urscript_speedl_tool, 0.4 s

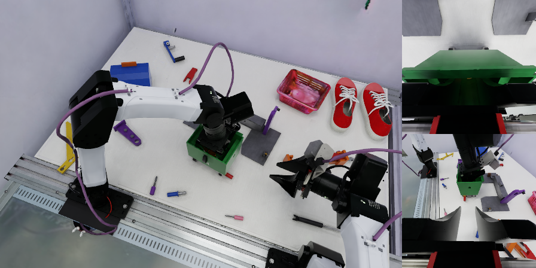R 202 636 287, -81 19 56, 57 -1 82, 38. L 42 729 394, 15 96 22, 85 -1 -53, 38. Camera 800, 1 85 53, 100 -1 0

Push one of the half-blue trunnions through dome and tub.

speedl(in_tool([-0.015, 0.012, -0.007, -0.04, -0.04, 0.01]), a=5) # right
rq_move(133) # right
speedl(in_tool([0.006, 0.003, -0.025, -0.01, 0.00, 0.00]), a=5) # left
rq_move(146) # left
